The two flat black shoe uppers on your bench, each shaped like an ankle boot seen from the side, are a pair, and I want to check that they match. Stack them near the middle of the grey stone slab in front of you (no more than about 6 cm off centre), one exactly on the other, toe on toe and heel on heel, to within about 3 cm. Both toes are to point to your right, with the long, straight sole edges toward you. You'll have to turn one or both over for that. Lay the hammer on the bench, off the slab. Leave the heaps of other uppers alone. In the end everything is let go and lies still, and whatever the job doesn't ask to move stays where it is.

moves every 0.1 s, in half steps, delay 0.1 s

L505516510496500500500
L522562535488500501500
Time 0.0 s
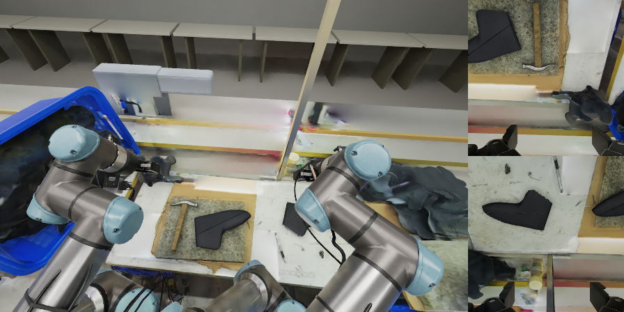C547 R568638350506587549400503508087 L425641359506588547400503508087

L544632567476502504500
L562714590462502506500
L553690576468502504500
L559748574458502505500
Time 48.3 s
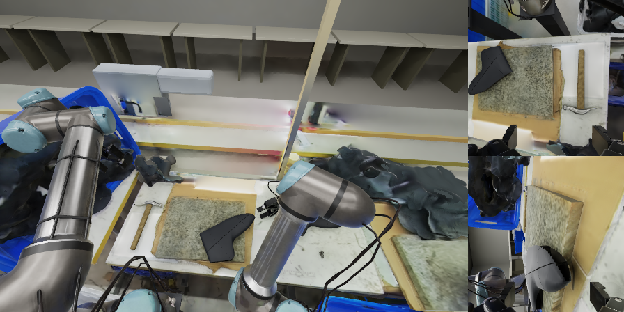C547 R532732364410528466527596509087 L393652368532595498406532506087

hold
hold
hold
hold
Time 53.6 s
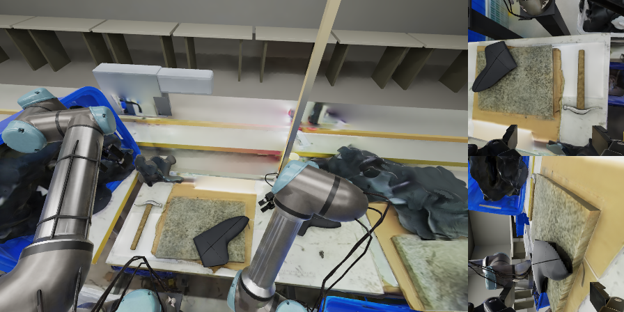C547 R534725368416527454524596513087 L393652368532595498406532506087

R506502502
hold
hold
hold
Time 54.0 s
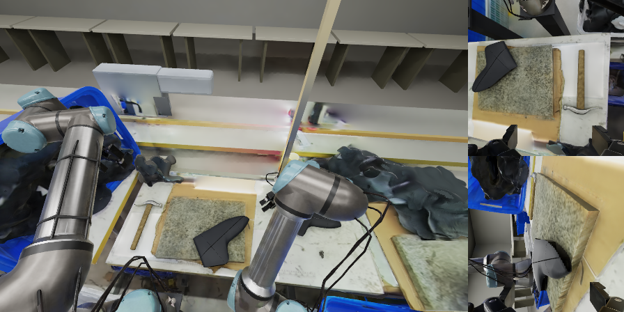C547 R535725368416527453524596513087 L393652368532595498406532506087

L506504504
L521518517502506502500
L546538537504512504500
L579564557505522508500
L613592575509530511500
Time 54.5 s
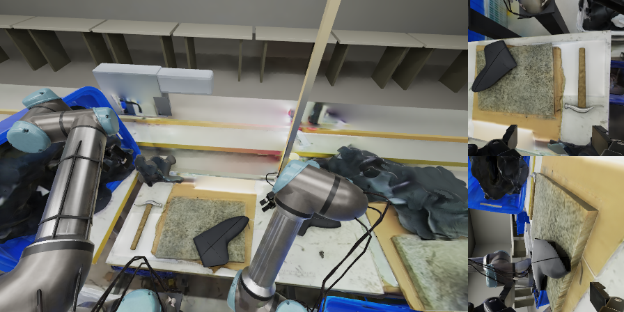C547 R535725368416527453524596513087 L396655370531595498405531509087

L653616586511538515500
L691638588515544515500
L658612568511536513500
L685624558515540513500
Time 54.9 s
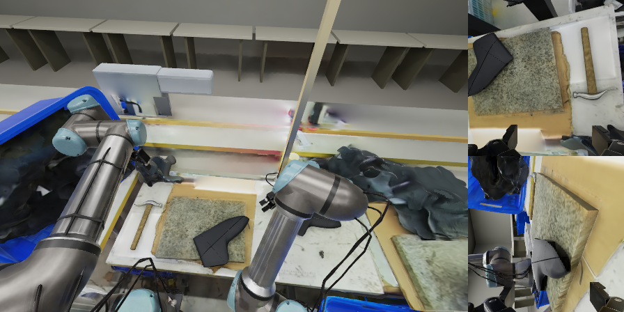C547 R535725368416527453524596513087 L414669381525597498407525526087

L712636544517544513500
L674610531513534509500
L705624515517540509500
L727634494520544507500
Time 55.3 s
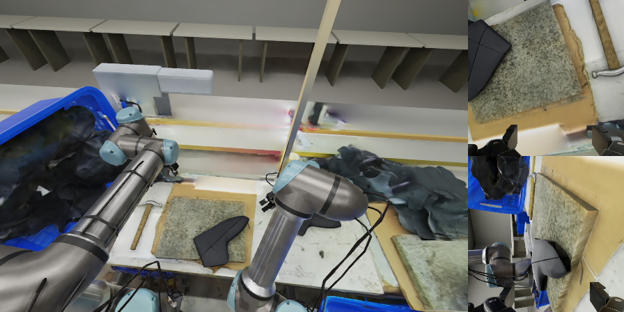C547 R535725368416527453524596513087 L437683386521598500411519542087

L685608490518536507500
L709620467520542505500
L720624442522544503500
L676600447518536503500
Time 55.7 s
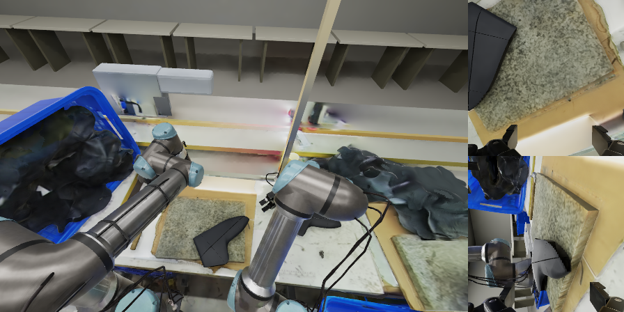C547 R535725368416527453524596513087 L462697384518598505419512558087

L685606424520540501500
L684604406522540499500
L688606384522544497500
L679602369522544495500
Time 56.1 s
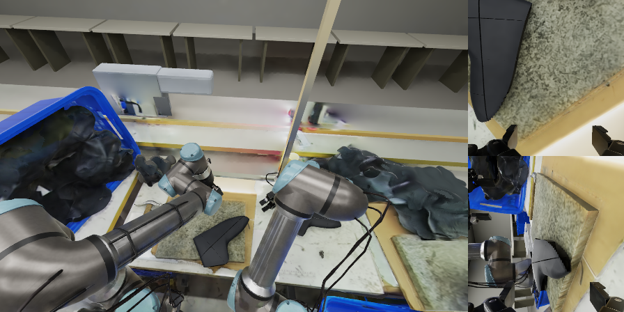C547 R535725368416527453524596513087 L488712373520597511432505573087

L657592366520542493500
L628578374518536493500
L599562392514530493500
L567544418510522495500
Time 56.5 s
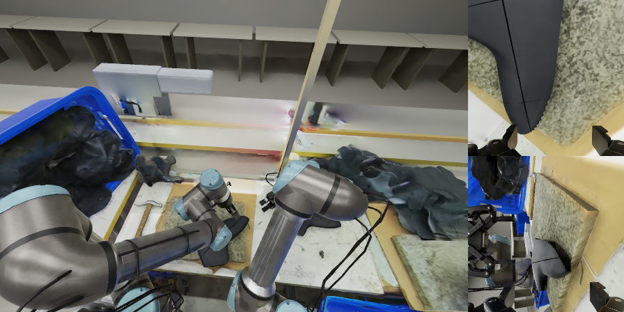C547 R535725368416527453524596513087 L505721358525596515444501583087

L541528447506514496500
L522516469504508498500
L511508485
L505504492
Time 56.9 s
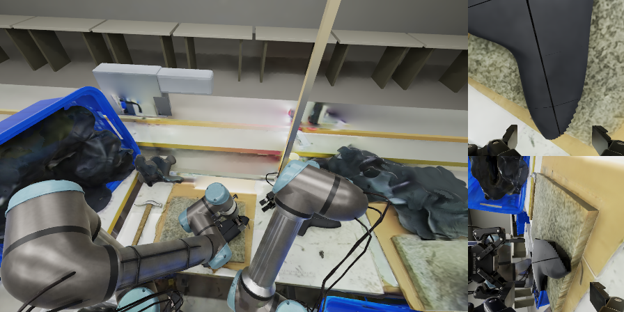C547 R535725368416527453524596513087 L509724353526595516448500586087

L502504496
hold
hold
hold
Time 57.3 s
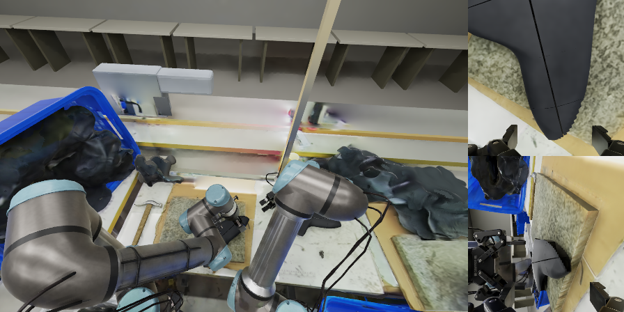C547 R535725368416527453524596513087 L509724353526595516449500586087

hold
hold
hold
R500500500500500500476 L502510504
R500500500500500500476 L504522506
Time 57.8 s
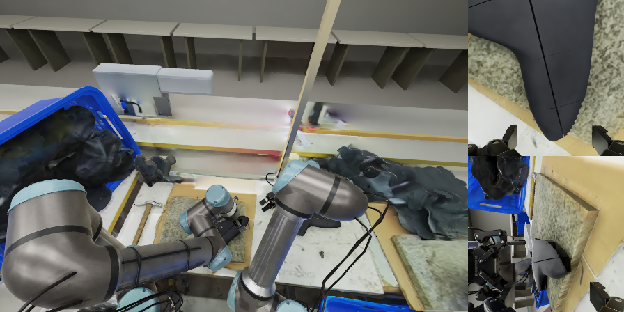C547 R535725368416527453524596513087 L509725353526595516448500586087

R500500500500500500476 L508532506500498500500
L508538506
R500500500500500500490 L508540506
L508538506
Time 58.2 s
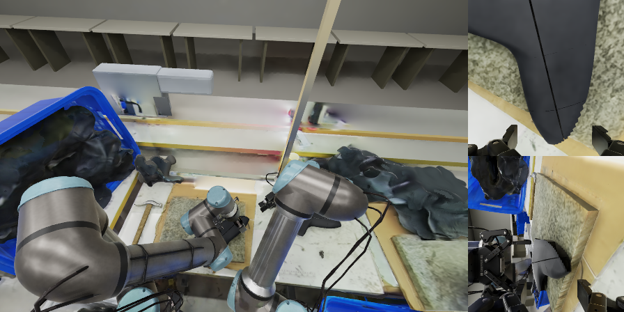C547 R535725368416527453524596513063 L510728354526595516448500585087

L508534506
L508532506
L508528506
L508526505
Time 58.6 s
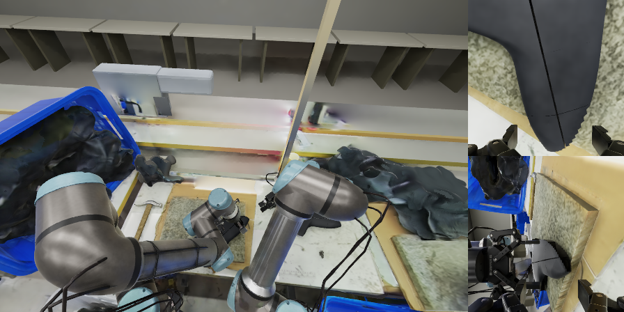C547 R535725368416527453524596513064 L511733355526595517448500585087

L506524504
L506522504
L504520504
L504518504
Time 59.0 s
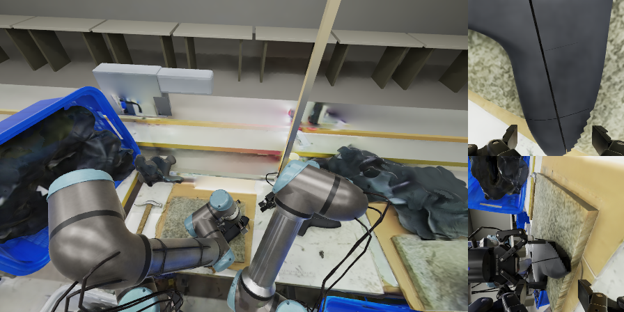C547 R535725368416527453524596513064 L512736355526595517448500585087

L504516502
L504514502
L504512502
L504512502
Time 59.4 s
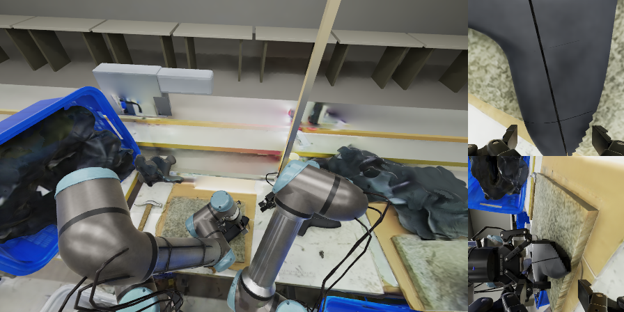C547 R535725368416527453524596513064 L512737355526595517448500585087

L502510502
L502510502
L502508502
L502508502
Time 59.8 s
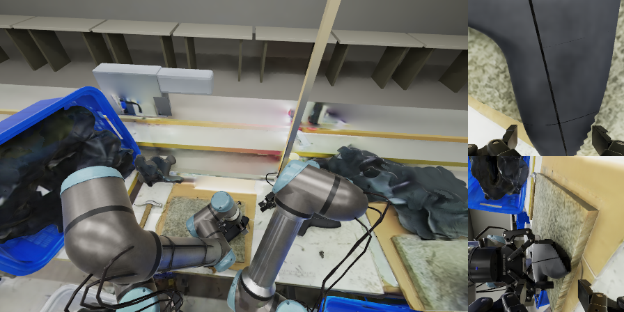C547 R535725368416527453524596513064 L512738355526595517448500585087

L502508502
L502508502
L502508502
L502508502
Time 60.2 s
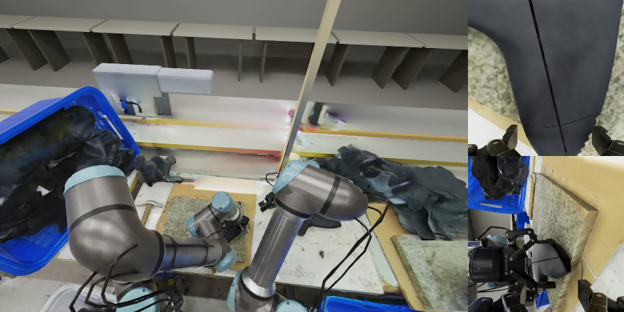C547 R535725368416527453524596513064 L512739356526595517448500585087

L502508502
L502506502
L502506502
L502504502
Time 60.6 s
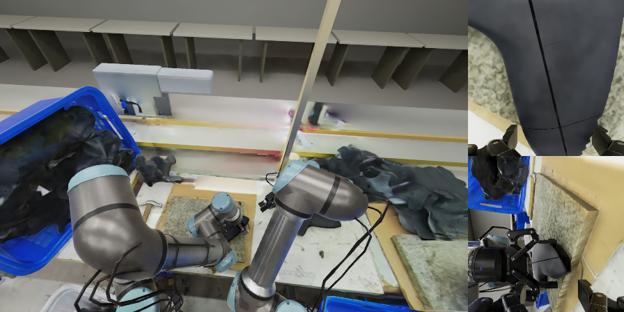C547 R535725368416527453524596513064 L513740356526595517448500585087

hold
hold
hold
L502500500500498500460
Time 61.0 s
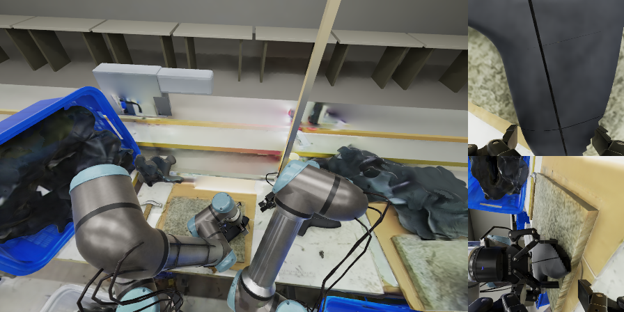C547 R535725368416527453524596513064 L513741356526595516448500585087

L502498500500498500460
L502498500500498500460
hold
L500498500500500500460
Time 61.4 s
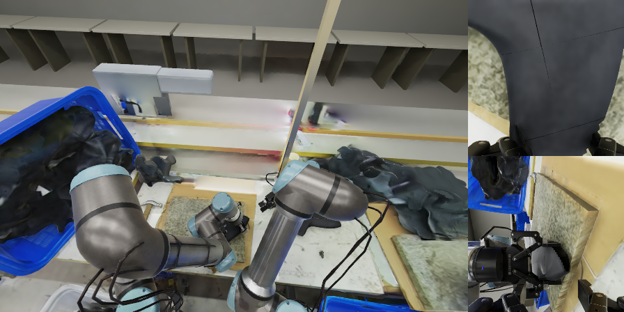C547 R535725368416527453524596513064 L513741356526595517447500585068

L500498500498500500460
L500498500498500500460
L500498500500500498460
hold
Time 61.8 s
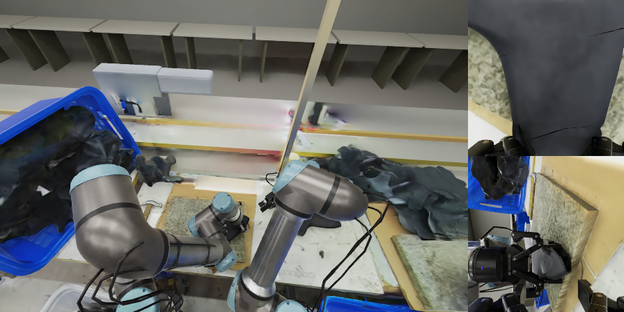C547 R535725368416527453524596513064 L513741356526595516447500585068

hold
hold
hold
L508498505502500496490
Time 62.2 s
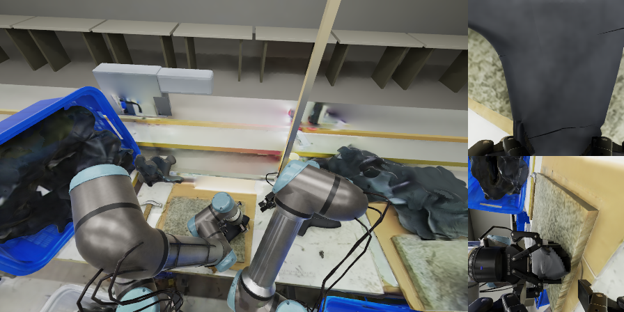C547 R535725368416527453524596513064 L513740356527595517447500585068

L531484516507500486490
L558466532516500473490
L579450545520502463490
L587440550525502457490
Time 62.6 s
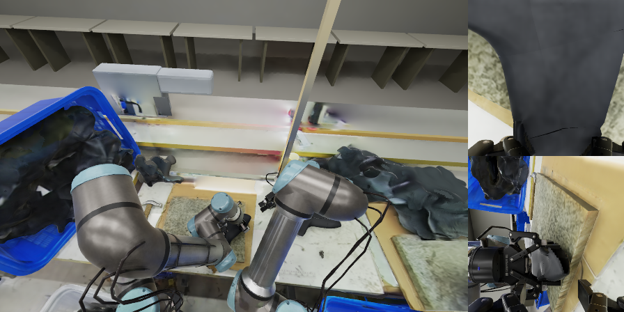C547 R535725368416527453524596513064 L517738358534592521447500585068

L575444543523502461490
L554458532516500473490
L533474518509500483490
L519486509505500492490
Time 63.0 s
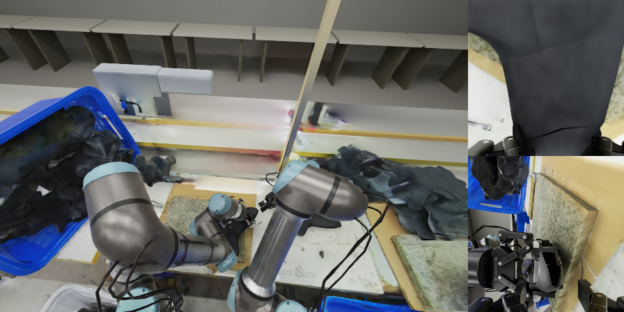C547 R535725368416527453524596513064 L525732363547584528448501585067

L510494505
L506498502
L504500502
L504500502
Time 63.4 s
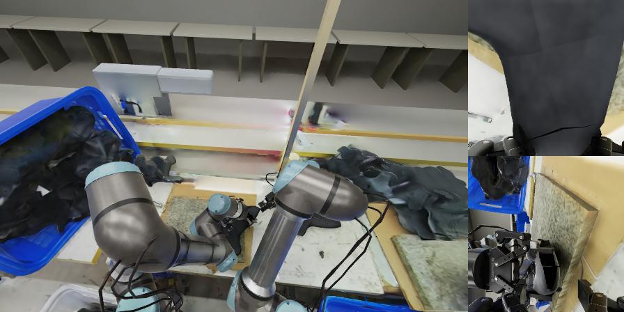C547 R535725368416527453524596513064 L526731364548583528448501585067

hold
hold
hold
hold
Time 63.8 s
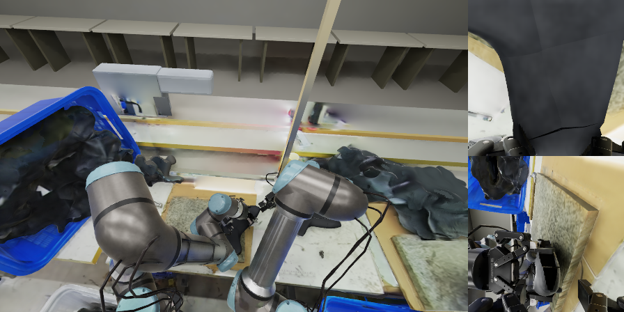C547 R535725368416527453524596513064 L527731364548583528448501585067

hold
hold
hold
hold
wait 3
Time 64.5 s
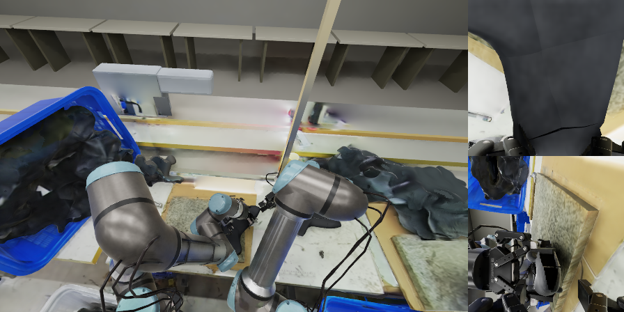C547 R535725368416527453524596513064 L527731364548583528448501585067

hold
hold
hold
hold
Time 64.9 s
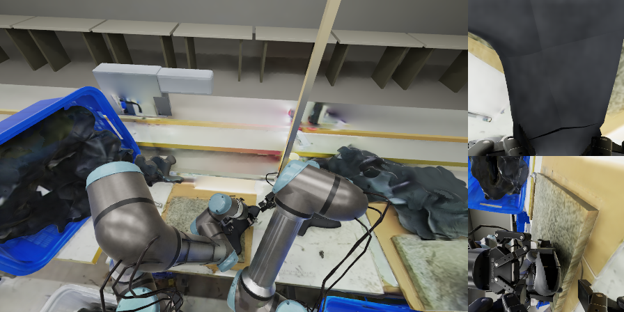C547 R535725368416527453524596513064 L527731364548583528448501585067

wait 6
R490502495
R482504493
R477506490
R473506490
R475506490
R477506490
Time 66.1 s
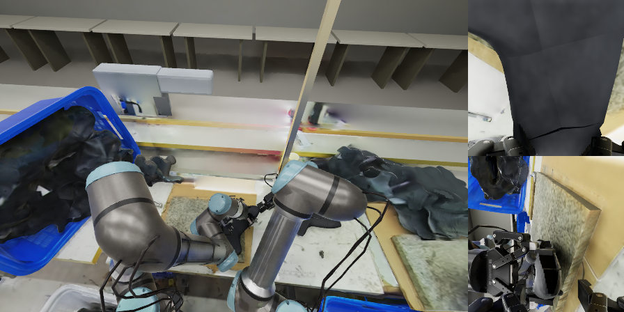C547 R532726367416527453524596513064 L527731364548583528448501585067

R479506491
R481504491
R480504493
R482504493
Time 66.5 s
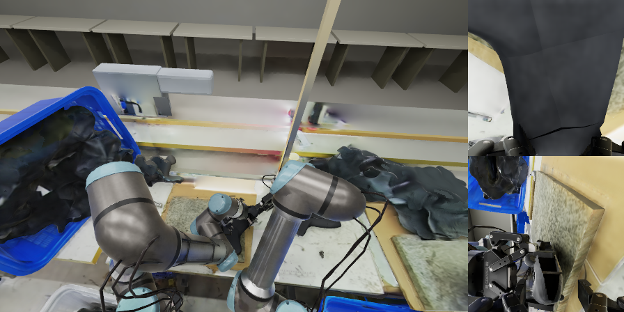C547 R530727366416527453524596513064 L527731364548583528448501585067

R482504493502498500500
R484504495
R486502495
R488502495
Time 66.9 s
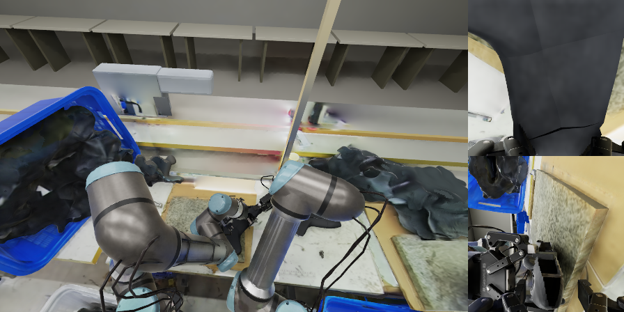C547 R528727365416527453524596513064 L527731364548583528448501585067

R490500497
R492500497
R492500497
R492502497
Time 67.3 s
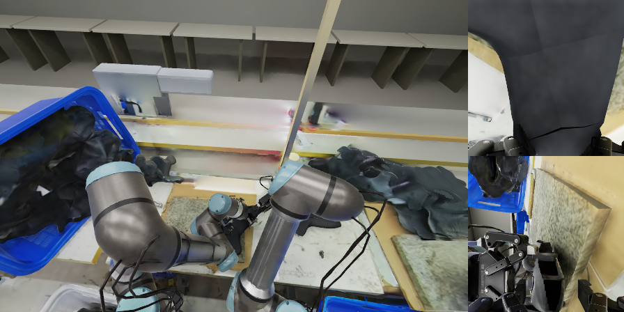C547 R527727365416527453524596513064 L527731364548583528448501585067

R492502495
R492502495
R492500495
R492500497
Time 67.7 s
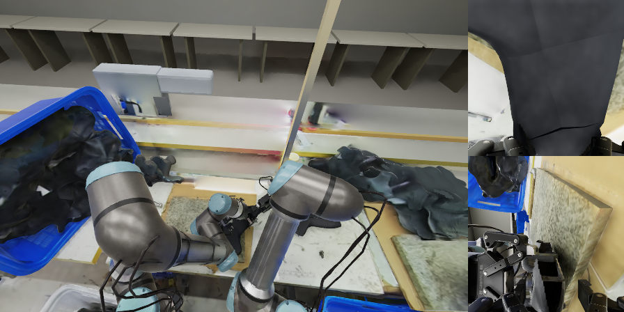C547 R526728364416527453524596513064 L527731364548583528448501585067

R492500497
R492500497
R492502495
R492502495
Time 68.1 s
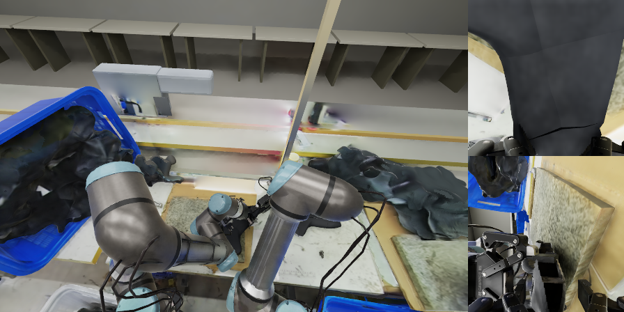C547 R525728364416527453524596513064 L527731364548583528448501585067

R492500497
R494500498
hold
hold
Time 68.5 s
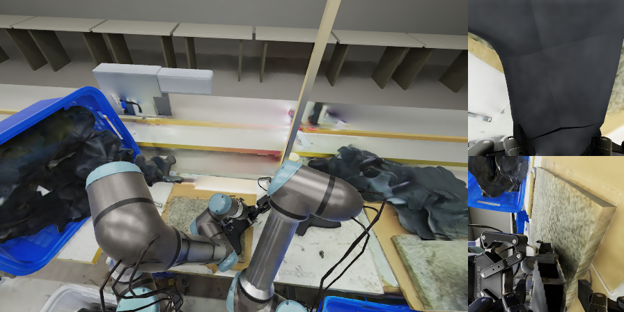C547 R525728363416527453524596513064 L527731364548583528448501585067

hold
hold
R500498500500500500460
R500500500500500500460
R500500500500500500460
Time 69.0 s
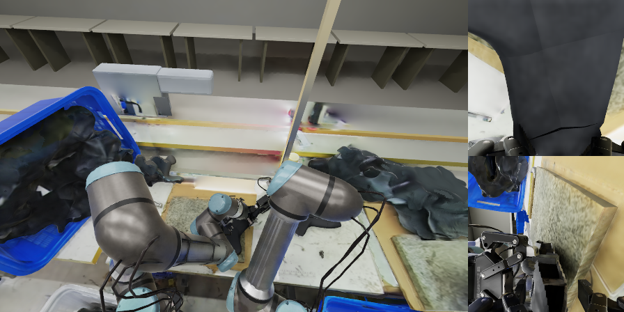C547 R524728363416527453524596514064 L527731364548583528448501585067

hold
R500500500500500500460
R500500500500500500460
R500500500500500500460
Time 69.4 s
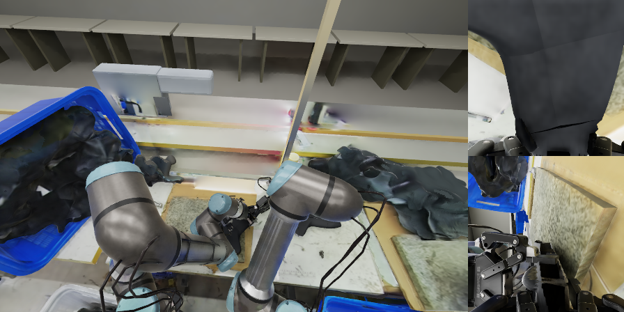C547 R525728363416527453524596514031 L527731364548583528448501585067

R500500500500500500468
R500500500500500500471
R500500500500500500471
R500500500500500500471
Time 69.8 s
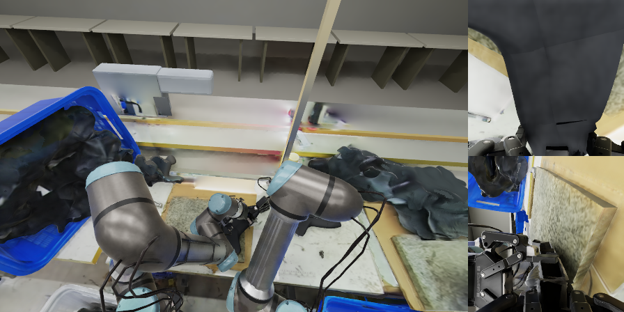C547 R525728363416528453524596514028 L527731364548583528448501585066

hold
hold
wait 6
L500500498500500498521
L500500498500500498521
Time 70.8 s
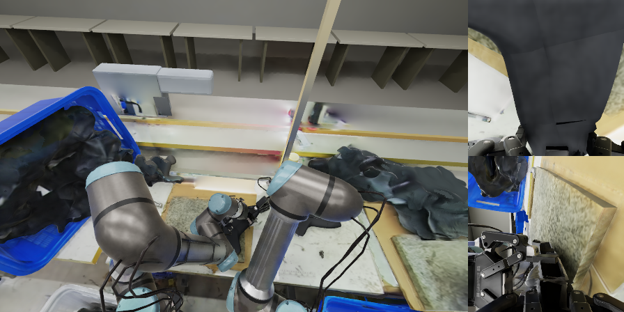C547 R525728363416528453524596514028 L527731364548583529448501585066

L500498498500500498521
L500498498500500500521
R500500500500500500473 L498500498500500500517
R500500500500500500478 L496498498
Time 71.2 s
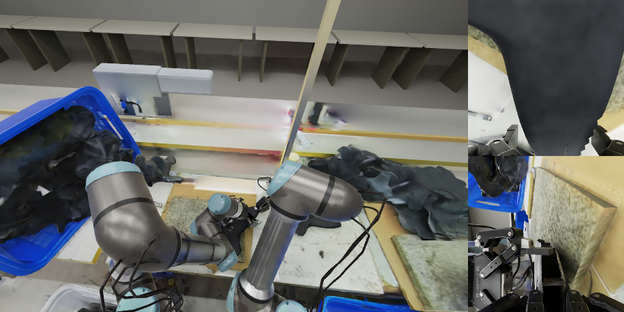C547 R525728363416528453524596514022 L527731364548583529448501585087

R500500500500500500478 L490488493
R500500500500500500478 L487478491
L483470489
L479464489
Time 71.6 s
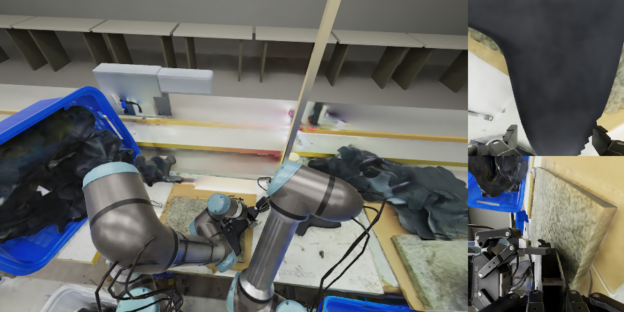C547 R525728363416528453524596514021 L526729363548583529448501585087

L481466489
L479464489
L479464489
L477462488
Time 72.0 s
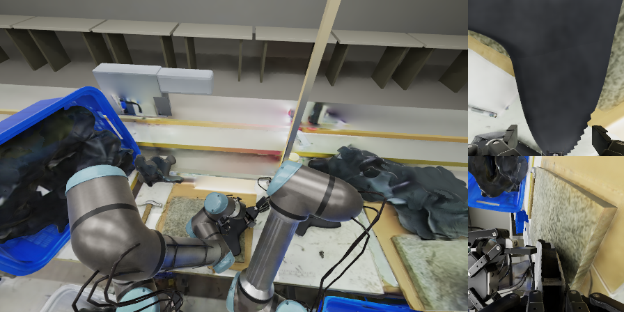C547 R525728363416528453524596514021 L523724361548583529448501585087

L477460486
L475458486
L475460486
L481470491
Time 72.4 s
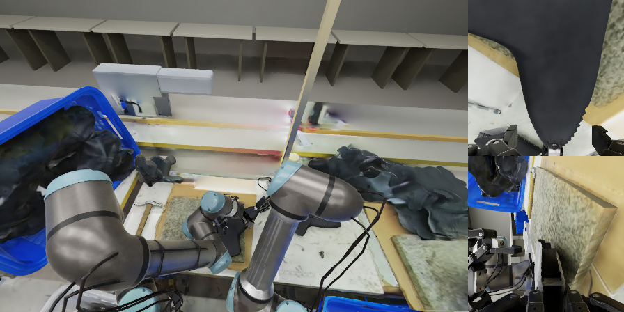C547 R525728363416528453524596514021 L521720360548583529448501585087

L486480495
L492490497
L496494500
hold
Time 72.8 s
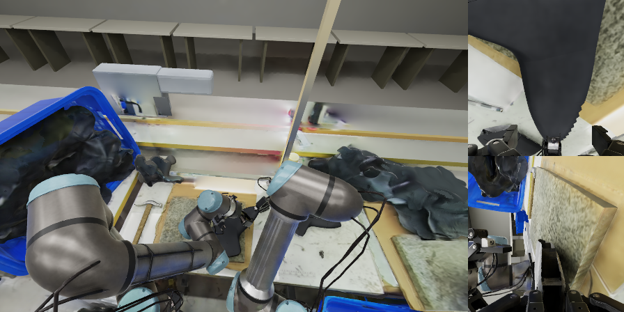C547 R525728363416528453524596514021 L519717359548583529448501585087

hold
hold
L500502504
L493500514498498502500
L480496531496494504500
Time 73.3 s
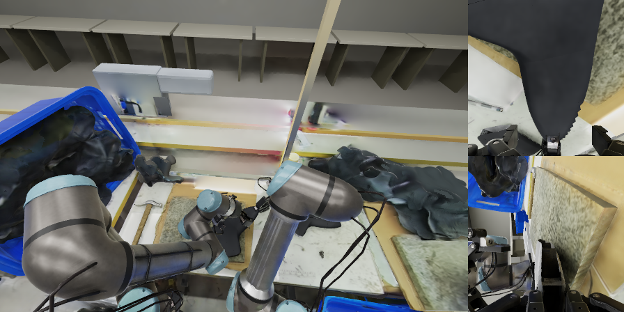C547 R525728363416528453524596514021 L518717359548583529448501585087

L465490552494488508500
L447484573491484509500
L426476591487480511500
L403464606485476513500
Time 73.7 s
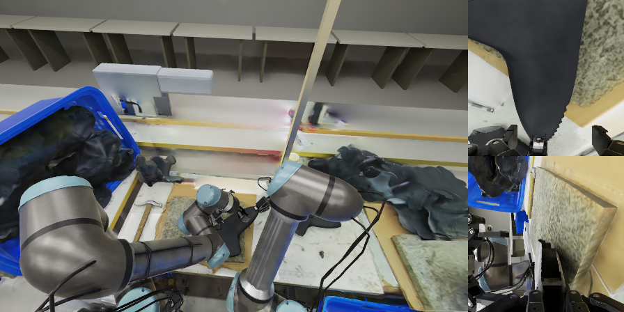C547 R525728363416528453524596514021 L512716367543586528442502582087

L378456616481472515500
L354444621479468515500
L328434621475464514500
L304422614473462514500
